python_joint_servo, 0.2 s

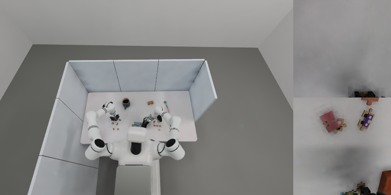R joints 53 107 -130 -40 -87 -64 -75, 308 -34 12, -17 47 -86, -98 -4 17, 0. L joints -56 -91 147 48 99 63 123, 381 242 11, 0 0 -100, 48 -88 0, 19. Camera -163 -49 1430, 50 -2 -87, 0 -100 2
right.servo_j([0.931, 1.862, -2.277, -0.701, -1.510, -1.123, -1.307])
right.gripper.move(0.000)
left.servo_j([-0.971, -1.581, 2.562, 0.839, 1.720, 1.093, 2.152])
left.gripper.move(0.019)

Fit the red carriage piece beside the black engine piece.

left.servo_j([-0.978, -1.547, 2.561, 0.891, 1.715, 1.113, 2.122])
left.gripper.move(0.014)
